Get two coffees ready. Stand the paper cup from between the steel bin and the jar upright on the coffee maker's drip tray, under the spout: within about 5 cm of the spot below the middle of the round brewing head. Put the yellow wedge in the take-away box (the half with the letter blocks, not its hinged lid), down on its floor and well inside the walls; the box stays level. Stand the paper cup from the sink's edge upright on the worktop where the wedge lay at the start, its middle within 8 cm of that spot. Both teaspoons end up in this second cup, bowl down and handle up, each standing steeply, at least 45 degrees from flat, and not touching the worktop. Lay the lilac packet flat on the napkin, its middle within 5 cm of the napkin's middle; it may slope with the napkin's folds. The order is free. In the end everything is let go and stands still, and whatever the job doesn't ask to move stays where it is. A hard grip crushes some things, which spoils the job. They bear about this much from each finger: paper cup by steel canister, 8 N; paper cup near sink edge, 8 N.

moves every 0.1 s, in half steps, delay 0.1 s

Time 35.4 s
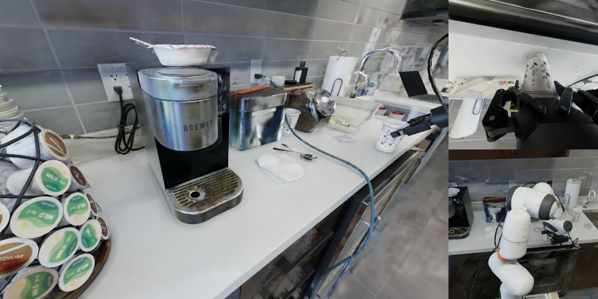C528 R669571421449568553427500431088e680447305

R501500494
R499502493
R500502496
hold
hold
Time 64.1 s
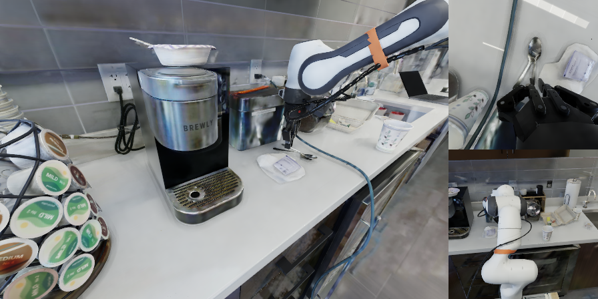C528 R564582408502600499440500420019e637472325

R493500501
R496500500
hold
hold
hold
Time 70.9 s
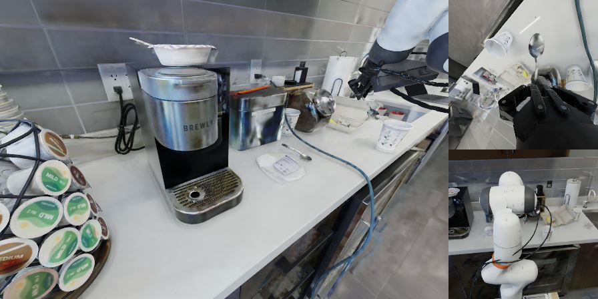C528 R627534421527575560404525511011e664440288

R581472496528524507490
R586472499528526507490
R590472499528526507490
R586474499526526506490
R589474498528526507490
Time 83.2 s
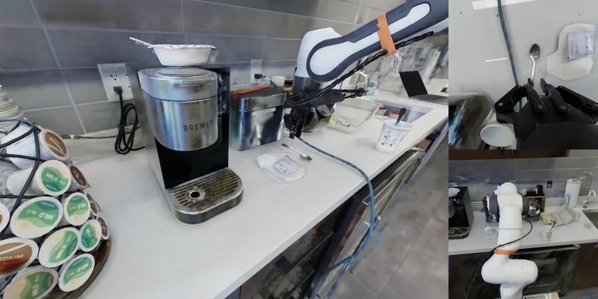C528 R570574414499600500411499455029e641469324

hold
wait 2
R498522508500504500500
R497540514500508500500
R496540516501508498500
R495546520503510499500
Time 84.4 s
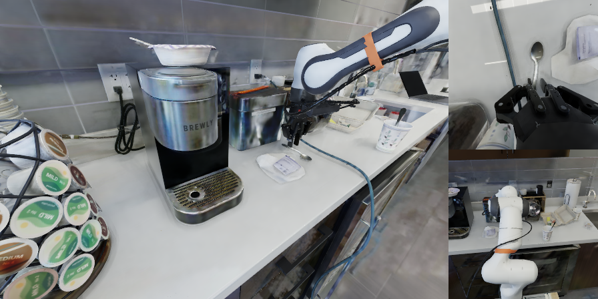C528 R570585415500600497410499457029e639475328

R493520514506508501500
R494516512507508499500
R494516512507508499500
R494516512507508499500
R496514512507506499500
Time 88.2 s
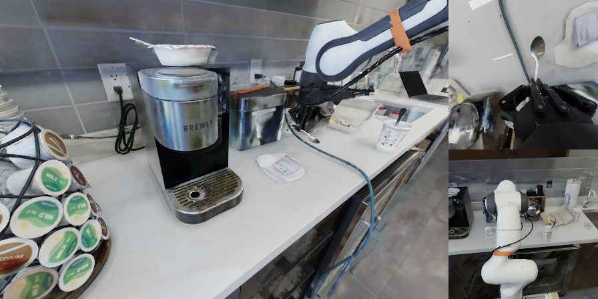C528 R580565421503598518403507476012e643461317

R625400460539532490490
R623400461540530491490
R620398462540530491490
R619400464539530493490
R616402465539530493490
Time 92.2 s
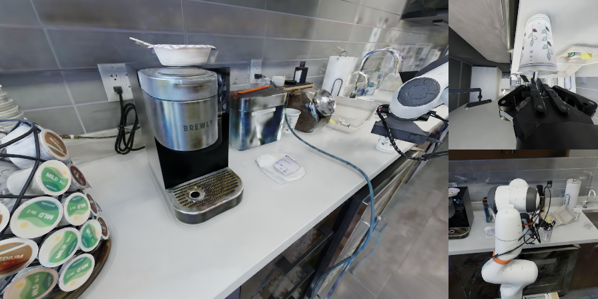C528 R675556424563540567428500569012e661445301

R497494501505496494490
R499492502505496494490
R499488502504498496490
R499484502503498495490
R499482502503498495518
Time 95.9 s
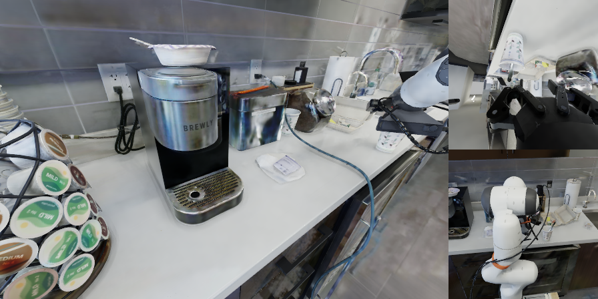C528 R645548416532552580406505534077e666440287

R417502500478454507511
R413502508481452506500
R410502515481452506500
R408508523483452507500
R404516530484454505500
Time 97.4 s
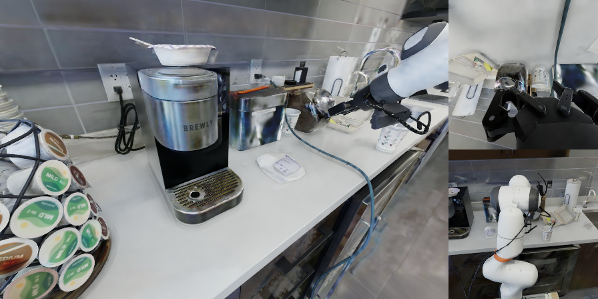C528 R603556424473565571408505460088e662449308

R433548562496486512500
R437546558496488512500
R448540550496490512500
R456538543496494512500
R461532536496496512500
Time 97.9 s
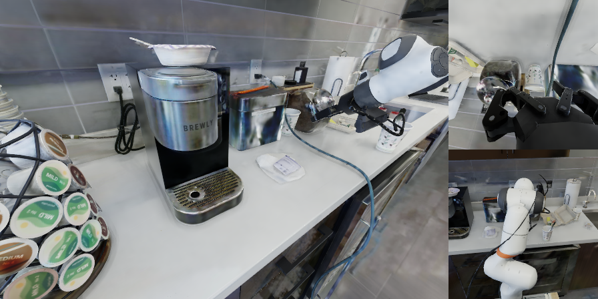C528 R594561431465564569413505451088e662455318

R465528534495496511500
R469526531495498511500
R472526528495498509500e517540547
R473526527495498509500e519540546
R476528526496498507500
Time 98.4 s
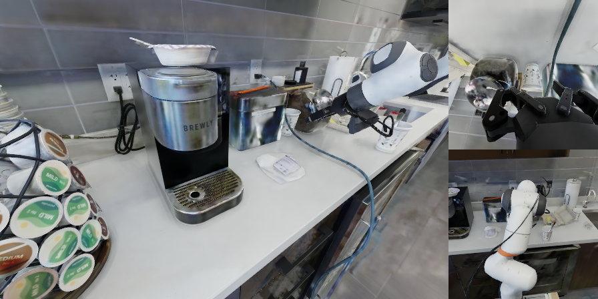C528 R590563433461563567415504448088e664459323

R479526528496500507500
R483524525496502507500
R485520521496502507500
R486516518496504507500
R489516517496504507500
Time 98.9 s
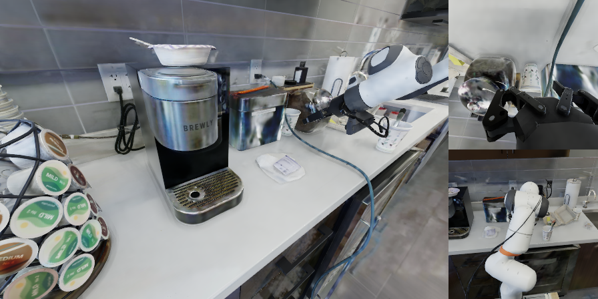C528 R589564435460563567416503446088e666462326

R489516517496504507500
R492516516497504505500
R494514512
R496508507
hold
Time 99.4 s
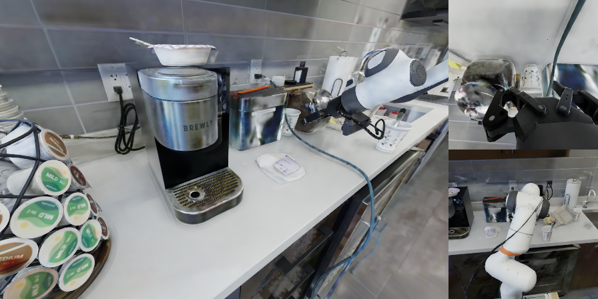C528 R588566437459563566415500448088e666464328

R498496499
R501494498
R501494498
R502496496
R502496496
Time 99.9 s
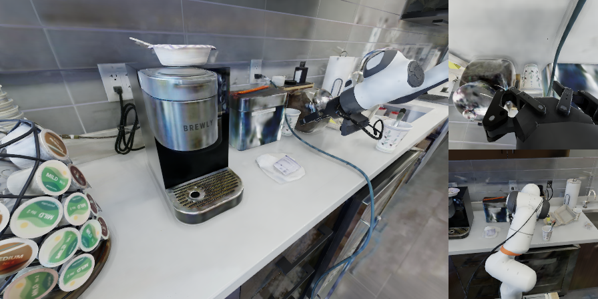C528 R587566437459563566415500448088e666465329

R502496496
R502496496
R502496496
R502498496
R502498496
R502498496
R504500496
R504502496
R504502496
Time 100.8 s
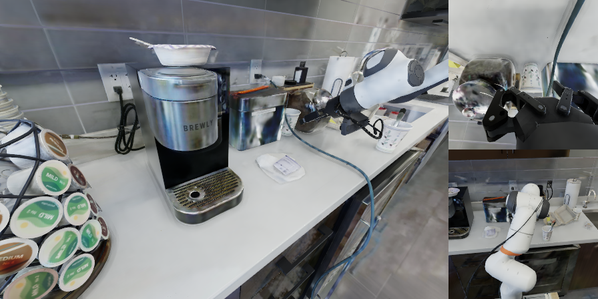C528 R587566437459562566415500447088e666464328

R505502498
R505502498
hold
hold
hold
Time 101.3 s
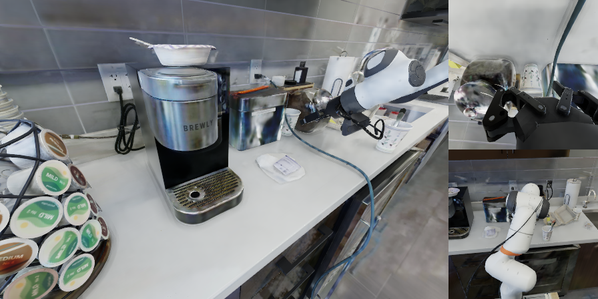C528 R588566437459563567415500447088e666464328

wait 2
R492508512
R484516523501502503500
R469528543503504504500
R453538561504504504500
R444540575502502505500e476580560
R441540582e472590564
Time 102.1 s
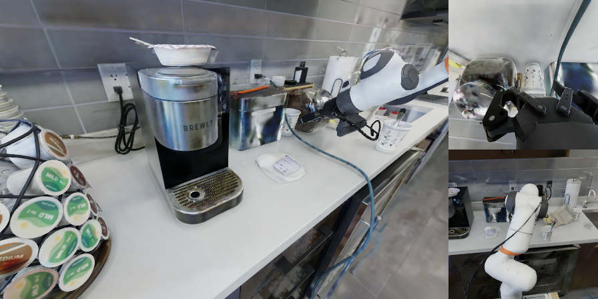C528 R585568442462561570413501451088e663467330

R448534581
R455530576501494503500
R456524561499492502500
R460520549498492504500
R463518537499492502500
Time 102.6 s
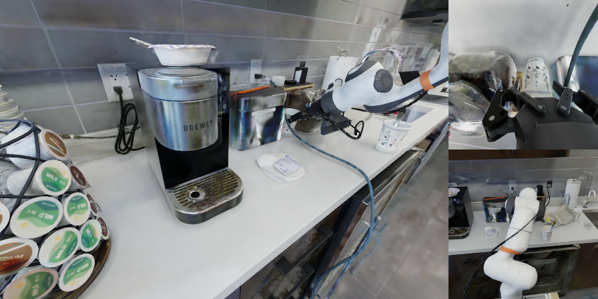C528 R580570453463560571412501453088e658475336

R468518528499490502500
R473518522499490502500
R476520521497492501500
R479522519497492501500
R481522515499492502500
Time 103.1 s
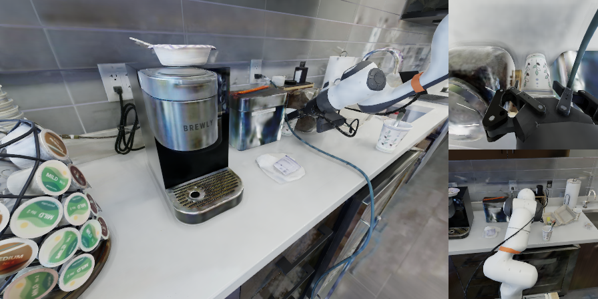C528 R578569455463560571412501453088e655478337

R482524513499492502500
R483524512499492502500
R484524510499492502494
R486524511499494502494
R489522508499496502495
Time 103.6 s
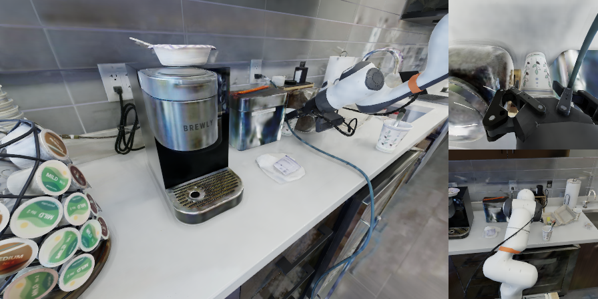C528 R577571456461560570413501451082e655480338

R492514507
R495502506
R497494505
R500492504
R500492504
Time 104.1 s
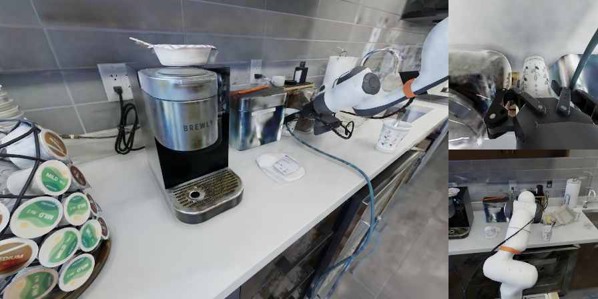C528 R575573456460560569414500449082e655483339

R501492503
R501492503
R501482503
R501472503
R502460501
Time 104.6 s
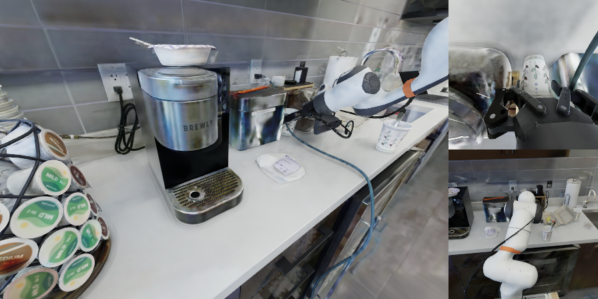C528 R575572457459560569414500449082e655483339

R503452499
R517450475
R529450452
R542458425
R559470406496504498500
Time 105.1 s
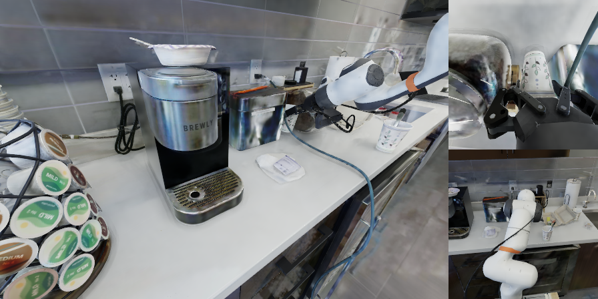C528 R575564456457558569415500447082e657478337

R565476394495506497500e575400441
R564482391495508497500
R554490406495508497500
R549496413496508496500
R542498421496508496500
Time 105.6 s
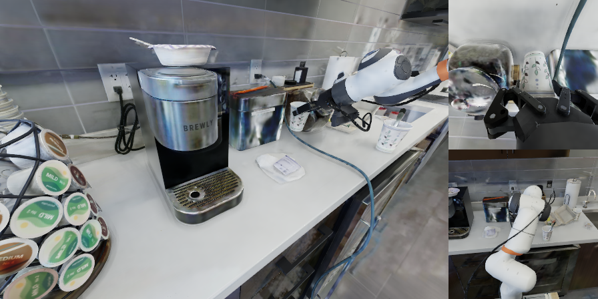C528 R583559445456559568415499447082e668468332

R540498426497508496500
R539496432497508496500
R536498442499508497500
R532500449499508497500
R531500453499508497500
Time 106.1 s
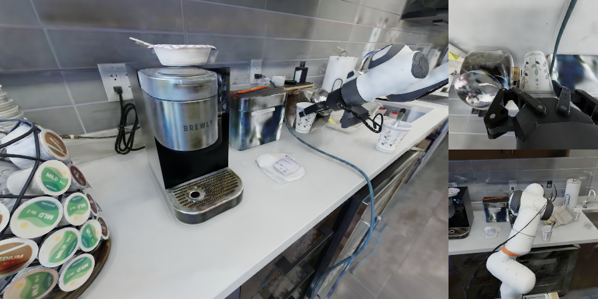C528 R586558438456559568415499447082e671463328

R528502454497508496500
R528500454499508497500
R528500454499508497500
R526500457499508497500
R525502463499508497500
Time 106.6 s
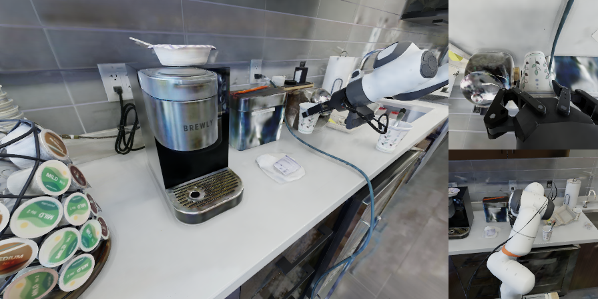C528 R588557435457559568415499447082e673461325

R523502469499506497500e504474471
R520504470499506497500
R519506471499506497500
R518508473499506497500
R515506474499506497500
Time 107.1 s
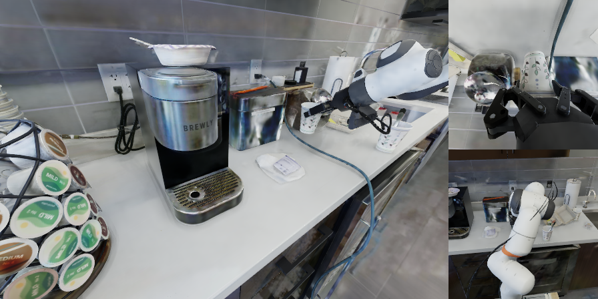C528 R589557434458559569415500448082e673459324

R510504476
R506502483
R505502491
hold
R501504503
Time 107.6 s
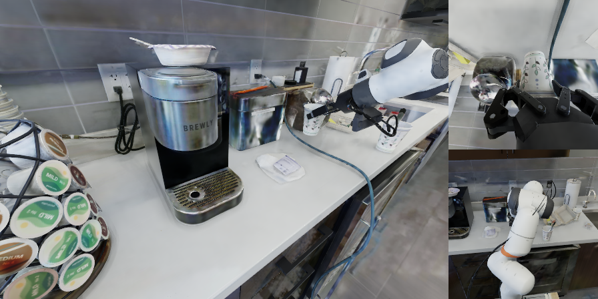C528 R591557430460560570413500450082e673457321

R497504505
R496502504
R496502504
R496502504
R496502504
R496502504
R496502504
R496502504
R496502504
R496502504
R496502504
R496502503
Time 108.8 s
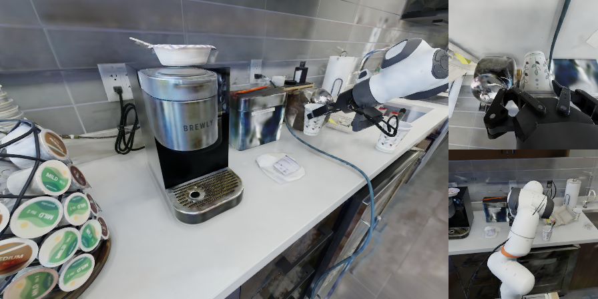C528 R591557431460560570413500450082e673457321

R496502500
hold
hold
hold
hold
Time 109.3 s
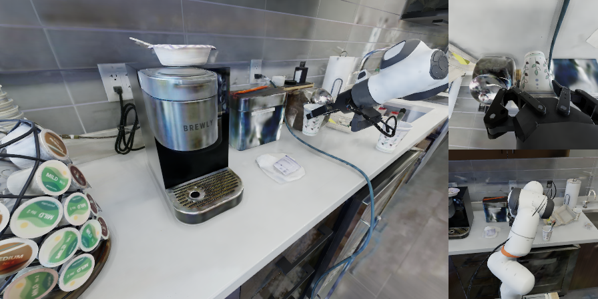C528 R590558431460560570413500450082e673457322

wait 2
R496496487
R489492474
R474484449
R465476426
R472474427
R474474419501502498500
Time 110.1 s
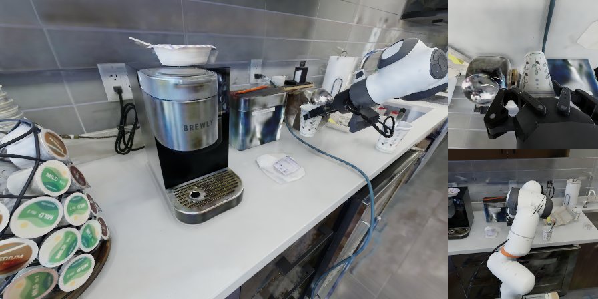C528 R584557425457560567415499447082e671456320

R474476418502502496500
R471480411501502498500
R482484430e491464446
R479486431503504499500e492468449
R476492427504502497500
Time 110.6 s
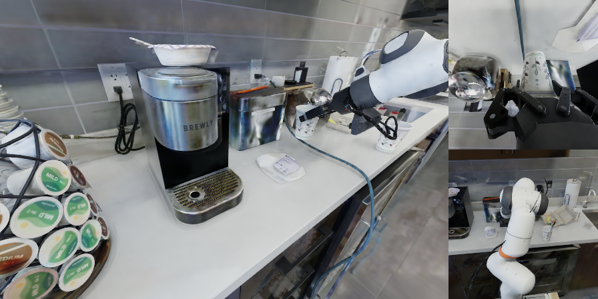C528 R574553412454560565417498444082e668452314

R471496420504500497500
R482496437
R481496436504500497500
R475494434504500497500
R465494424503500499500
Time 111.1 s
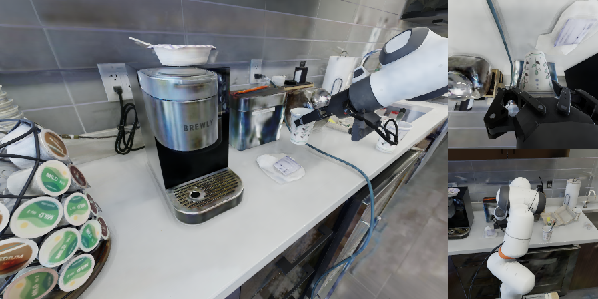C528 R566554401451561563421499439082e666449310

R473494437
R473494435503500499500
R471494434504500497500
R465496426503500499500
R476496441
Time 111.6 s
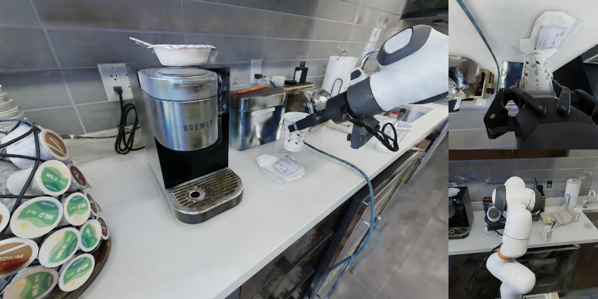C528 R556553389448561559424498435082e663448307

R473496439505500498500
R472496436505498498500e492486467
R465496428505498498500
R475498443
R475500443504498496500
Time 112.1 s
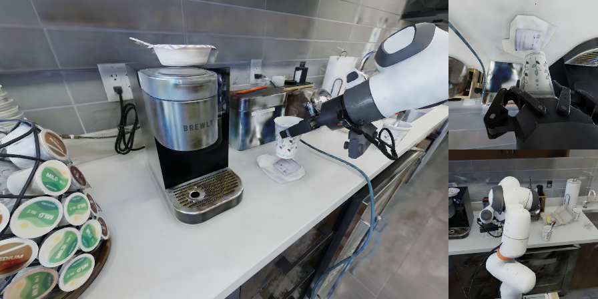C528 R546553377444560557427497432082e660447305

R473500439505496494500
R465500433505496494500
R473500446506498496500
R473500444506498496500
R470502440506496496500
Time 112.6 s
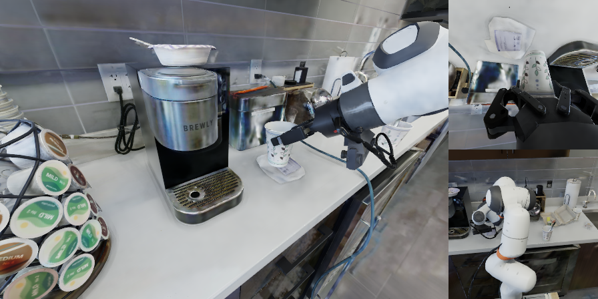C528 R537553366441560554431497428082e657447304

R463502432504494496500
R472504445504496496500
R468504443504496496500
R465506442504496496500
R457508434504494496500e490508511
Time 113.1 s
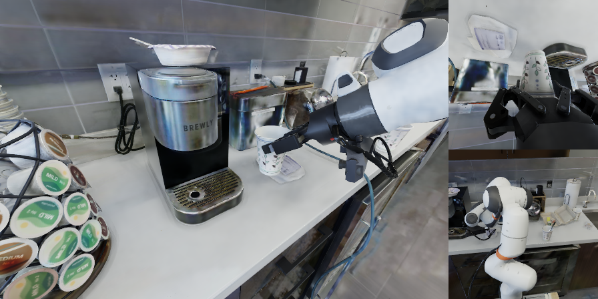C528 R528552355439560552435498424082e655447303

R466510447502496496500e494508512
R464512446502496496500
R461514444502494496500
R450510434502492496500
R458506450
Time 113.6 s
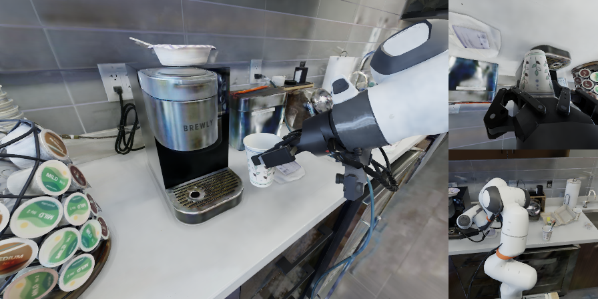C528 R520553343436560549439499421082e652449304

R450504452503494499500
R443502453502494501500
R436504450502494501500
R423506452502494501500
R415508459504494502500
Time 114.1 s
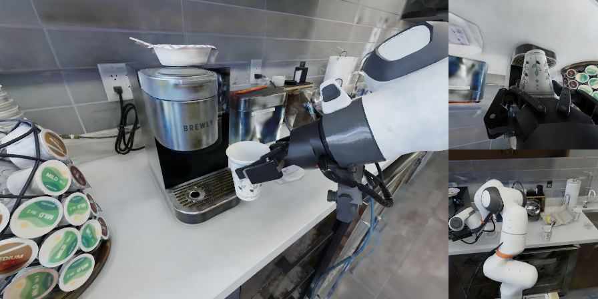C528 R509553332433558546443500418082e647453307

R424510473503496504500
R420516498504498506500
R414518519507498508500
R429516525507498508500
R429516529507498508500
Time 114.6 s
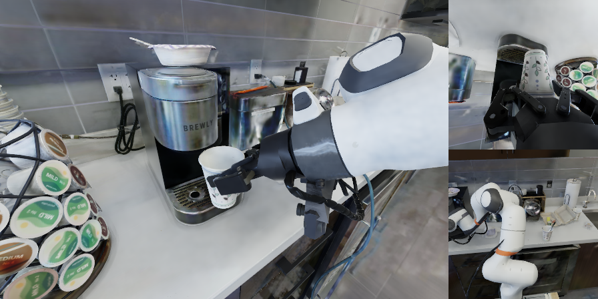C528 R495554330430554546445499417082e639460313

R433514531507500508500
R438510529508500506500
R444510526506500505500
R452508523
R461506523
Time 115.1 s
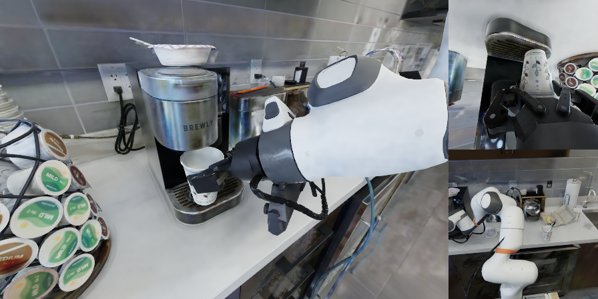C528 R486556334428551547445499416082e633468318

R473510518
R482512513
R487516509
R490510506
R493510505
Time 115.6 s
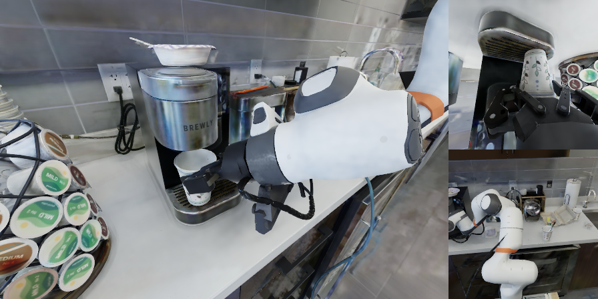C528 R483559336428551546445499416082e630472320

R495508506e497514510
R496508504
R496508504
R496502503
R496496503
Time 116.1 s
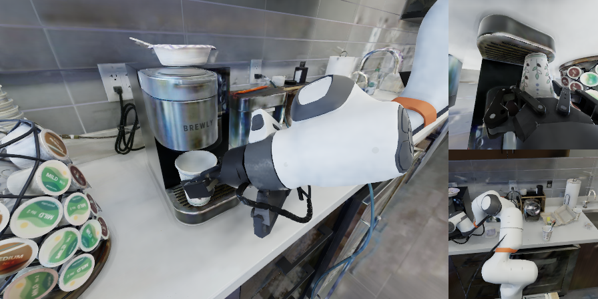C528 R483562336428551547446499416082e630474321

R496492503
R496490503
R496492503504502502506
R497492501502502501506
R497496501500500500505
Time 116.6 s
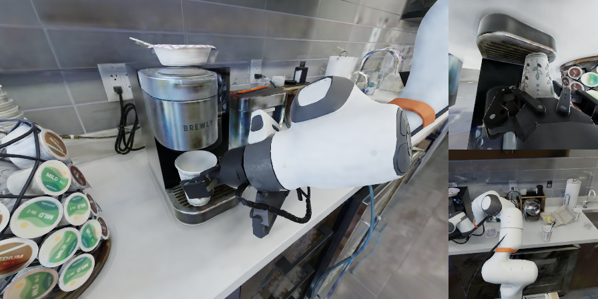C528 R482561336428550548445500416088e630475321

hold
hold
hold
hold
hold
hold
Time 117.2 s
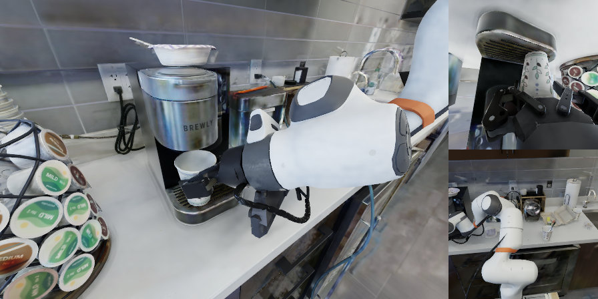C528 R482561337428550548445500416088e630475321

hold
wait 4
R519500485
R538500474
R564500458
R585498451
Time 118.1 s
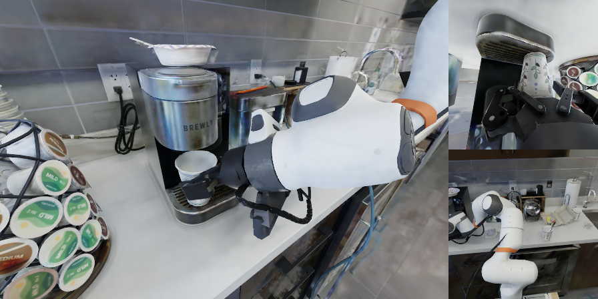C528 R484562334427551546446499416088e631474322

R576492465
R579482468502506496500
R577474472499506493500
R577472472496508489500
R573474474496506489500
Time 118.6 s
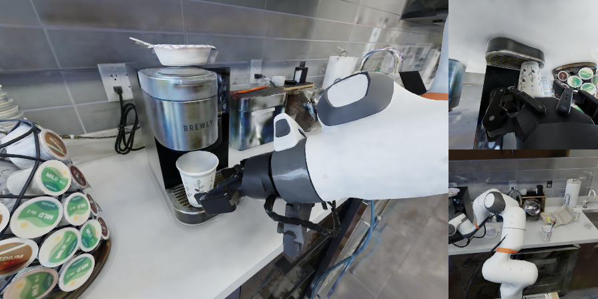C528 R493561326429555543447498415088e636468320

R565478482498506490500
R558482487499504488500
R552486490499504488500
R547486492501504489500
R544488493500502491500
